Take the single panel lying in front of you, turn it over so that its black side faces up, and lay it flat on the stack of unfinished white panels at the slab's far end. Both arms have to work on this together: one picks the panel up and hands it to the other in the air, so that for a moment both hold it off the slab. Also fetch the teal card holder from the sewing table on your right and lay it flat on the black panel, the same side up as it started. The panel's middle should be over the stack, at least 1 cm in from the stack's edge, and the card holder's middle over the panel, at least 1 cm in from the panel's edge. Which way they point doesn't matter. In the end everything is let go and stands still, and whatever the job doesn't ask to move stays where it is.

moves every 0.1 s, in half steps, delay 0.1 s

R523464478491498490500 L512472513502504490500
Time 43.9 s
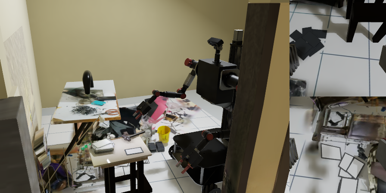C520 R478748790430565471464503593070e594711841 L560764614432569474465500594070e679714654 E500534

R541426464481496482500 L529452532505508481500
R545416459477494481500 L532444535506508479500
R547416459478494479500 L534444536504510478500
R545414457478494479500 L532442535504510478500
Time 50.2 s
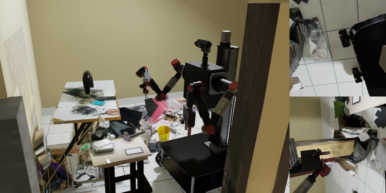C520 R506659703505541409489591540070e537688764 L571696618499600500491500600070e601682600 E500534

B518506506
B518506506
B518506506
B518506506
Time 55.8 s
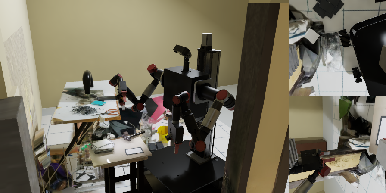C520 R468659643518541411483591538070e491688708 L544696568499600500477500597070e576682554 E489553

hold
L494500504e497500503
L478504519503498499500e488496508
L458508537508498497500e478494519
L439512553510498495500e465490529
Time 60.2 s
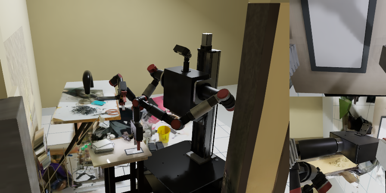C520 R468659642518541411483591538070e491688708 L489720611501600494471506595070e550668591 E489553

L498506499
L498506499
L498506499
L497506501
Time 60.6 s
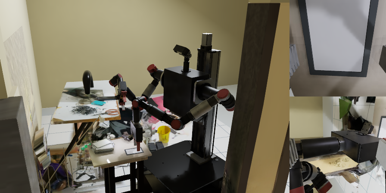C520 R468659642518541411483591538070e491688708 L489721611501600494471506595070e550668591 E489553

L499506502
L500506500
L500508500
L500506500
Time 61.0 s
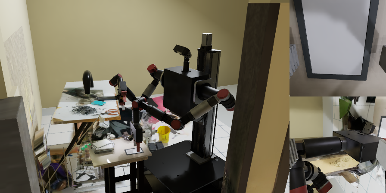C520 R468659642518541411483591538070e491688708 L489722612501600494471506596070e550668591 E489553

L500506500
L500508500
L500508500
L500506500e502506511
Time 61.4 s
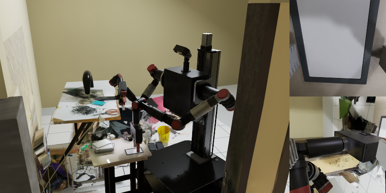C520 R468659642518541411483591538070e491688708 L488724612501600494471506596070e550669592 E489553

L500506500e502506511
L501506503
L500506500
L500506500
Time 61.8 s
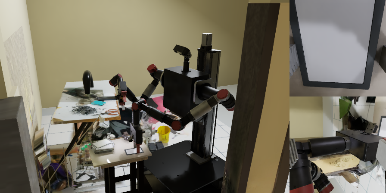C520 R468659642518541411483591538070e491688708 L488725612501600493471507596070e551670593 E489553

L500500500
L500500500
L500500500
hold
L501500498
L504500495
L505502493
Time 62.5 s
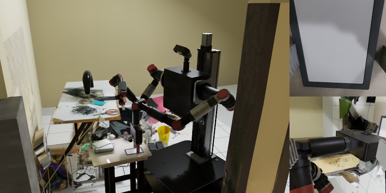C520 R468659642518541411483591538070e491688708 L488725611501600494472506596070e551670593 E489553

L502502494498498499500
L501502496
L502500494
L503500493
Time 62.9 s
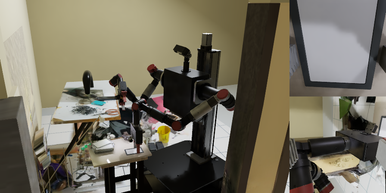C520 R468659642518541411483591538070e491688708 L489725611501600494471506596070e551671592 E489553

L501502496
L501506496504500501500
L501506496506500502500
L501504496506500502500
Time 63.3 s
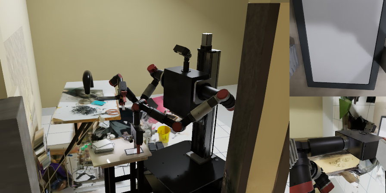C520 R468659642518541411483591538070e491688708 L489725610500600495471504596070e552672591 E489553

L501502496506500502500
L501502496506500500500
L501504496
L501504498
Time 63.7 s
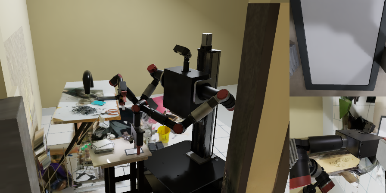C520 R468659642518541411483591538070e491688708 L489725610499600500471500596070e553673589 E489553

L501500498
hold
hold
hold
L500500500
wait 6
L500500500500500500488
L500500500500500500488
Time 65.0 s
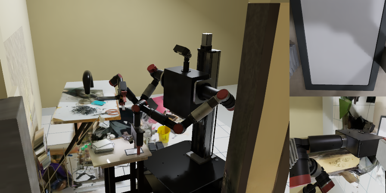C520 R468659642518541411483591538070e491688708 L489725609499600500471500596068e553673589 E489553

L500500500500500500492
L500500500500500500492
L500500500500500500492
R501502498 L499488502502500501490
R501502496 L499476502504500501490
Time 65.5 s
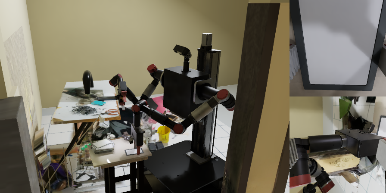C520 R468659642518541411483591538070e491688708 L489725609499600500471500596066e553673589 E489553

R504502495 L502474501504500501490
R504502495 L500472500504498501490
R502502494 L499472502504498501490
R502502494 L499474502503500503490
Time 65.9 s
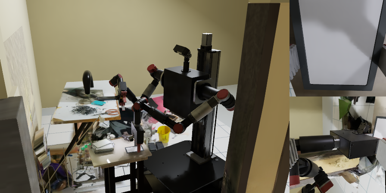C520 R468660642517541411483591538070e491688708 L490719609498600503470497595066e553673587 E489553

R505504493 L500474504514498508490
R505504491 L500472506525496512490
R505504493 L501482503521498508490
R505504491 L500482504521498508490
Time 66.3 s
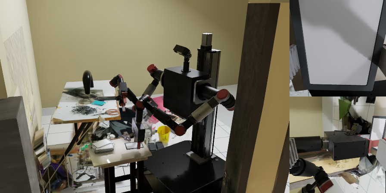C520 R469660640517541411483591539070e492689708 L489714610492598516469482594066e555675585 E489553

R506504490 L500474506525496512490
R505504491 L500480504520498510490
R505504491 L500482504520498510490
R506504490 L500474506525496512490
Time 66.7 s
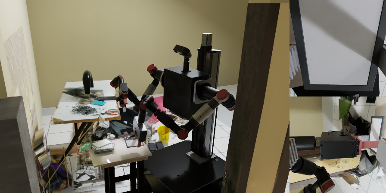C520 R470661639517541410483591538070e494689707 L489710611485594530470467589066e558679582 E489553

R505504493 L500482504521498508490
R505504493 L500482504521498508490
R506504490 L502474507525496512490
R505504491 L500480506520498510490
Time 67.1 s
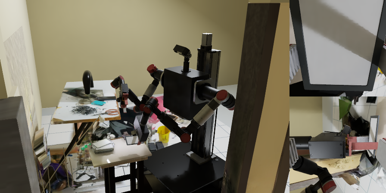C520 R471662637517541410483591538070e495690707 L489705612477586545471450581066e562683581 E489553

R505504491500498500500 L500480504520498510490
R506504490 L500472506525496512490
R505504491 L500482504519498507490
R505504491 L500480504520498510490
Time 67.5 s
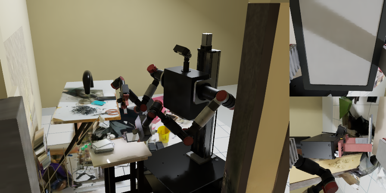C520 R472663635518541411482591538070e497690707 L489700613469575559474434571066e566688582 E489553

R506504490 L500472506525496512490
R505502493 L500480504521498508490
R505504493 L502480505520498510490
R508504490 L502474507525496512490
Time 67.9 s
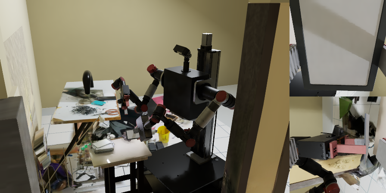C520 R473663634518541411482591538070e498691706 L490695615464563569478423560066e569691583 E489553

R505504491 L500480504521498508490
R505502491 L500478504520498510490
R506504490 L500472506525496512490
R505504491 L500480504521498508490
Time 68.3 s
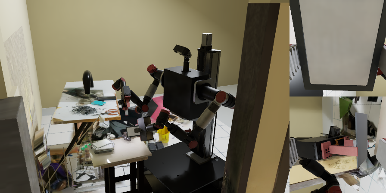C520 R474664632518541411482591538070e500691706 L490690615457547577484412545066e572694585 E489553

R505502491 L500478504520498510490
R506502490 L500472506525496512490
R505502491 L500480504521498508490
R505504491 L502480505520498510490
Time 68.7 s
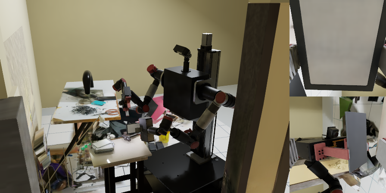C520 R476664630518541411482591538070e501691706 L490685616453531583490405530066e575697589 E489553

R507504492 L500476504524498511490
R507502492 L500478504521498508490
R505502491 L500480504519498507490
R505502493 L501480503518498509490
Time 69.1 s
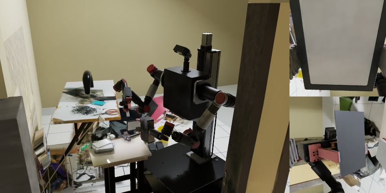C520 R477665628518541411482591538070e503691705 L490680617450512586498401513066e577699594 E489553

R503502493 L501482503516498508490
R503502493 L500484504515498506490
R504502495 L501484503513498505490
R504502495 L501486503513498505490
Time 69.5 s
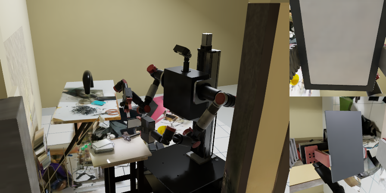C520 R478665627518541411482591538070e503692705 L490677618448501586502400503066e579700597 E489553

R504502495 L499488502513498505490
R504502495 L499488502510500506490
R501502496 L501488503509500505490
R501500496 L502490501509498504490
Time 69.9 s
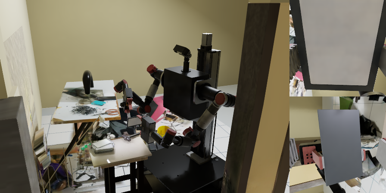C520 R478666626518541411482591538070e504692705 L490674618448492585507400495066e579701599 E489553

L500492500507498503490
R501502496 L499492502506500502490
R501502496 L499492502506500502490
R503502497 L500492500507498505490
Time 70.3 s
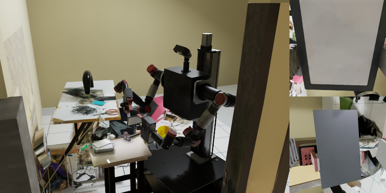C520 R479666625518541411482591538070e505692705 L490673619448486584509401489066e580701602 E489553

L502492501507498505490
R501500498 L501492503507500503490
R501500496 L499492502507500503490
R503500497 L500492500506500502490
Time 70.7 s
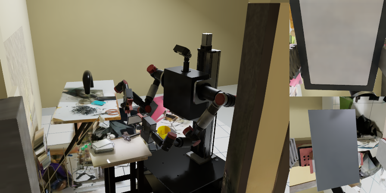C520 R479666625518541411483591538070e505692705 L490671619447480583512402484066e580701603 E489553

R503502497 L500492500506500502490
R501502496 L500492500507498503490
L499492502507498503490
L499494502
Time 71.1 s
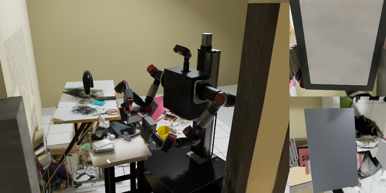C520 R479666624518541411483591538070e505692705 L490670619447475581514403479066e580701605 E489553

Le505504493
Le505504491
hold
hold
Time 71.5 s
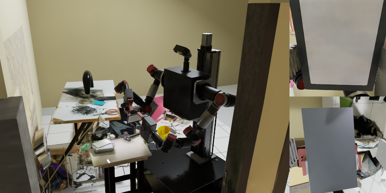C520 R479666624518541411482591538070e505692705 L490669619447474581514403478066e581702605 E489553

hold
R501500496
R505500493
R505500493
R504500495
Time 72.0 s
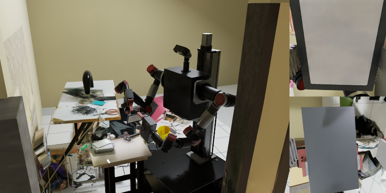C520 R480667623518541411482591538070e506692705 L490669619447474581514403478066e581702605 E489553

R504500495
R503502493
R503502493
R505500493
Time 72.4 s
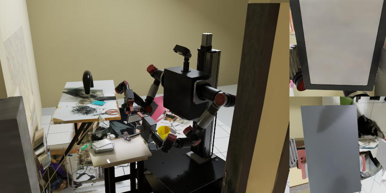C520 R481667622518541411482591538070e507692704 L490669619447474581514403478066e581702605 E489553

R505500493
R505500493
R504500495
R504502495
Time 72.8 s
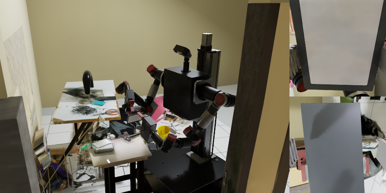C520 R482667620518541411482591538070e508692704 L490669619447474581514403478066e581702605 E489553

R503502493499500502500
R505500493
R505500493
R503500493
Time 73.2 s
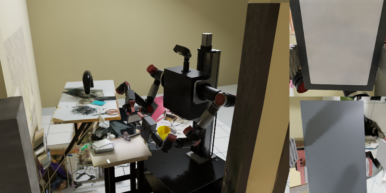C520 R482667619517541410481591538070e509692704 L490669619447474581514403478066e581702605 E489553

R504500495
R503500497
R501502496
R504502495
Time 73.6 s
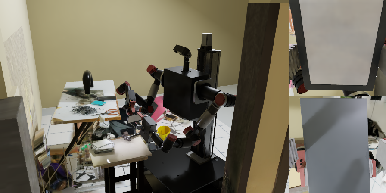C520 R483667618517541410482591538070e509692703 L490669619447474581514403478066e581702605 E489553

R505502493
R505502493
R504502495
R504502495
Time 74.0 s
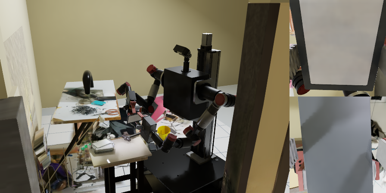C520 R484668617517541410482591538070e510692703 L490669619447474581514403478066e581702605 E489553

R504502495
R502502494
R501500496
hold
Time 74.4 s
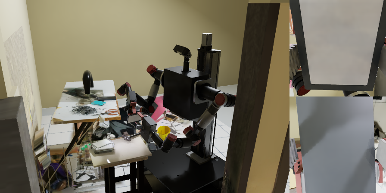C520 R485668615517541410482591538070e511692703 L490669619447474581514403478066e581702605 E489553

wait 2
R500504500
R499506502
R499506502
R497506501
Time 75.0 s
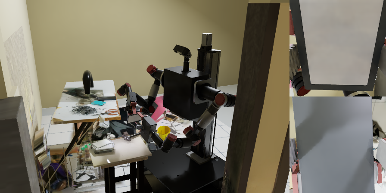C520 R485669615517541410482591538070e511692704 L490669619447474581514403478066e581702605 E489553

R498506499492500499500
R501504496484498498500
R501504496482498495500
R501504496485498494500
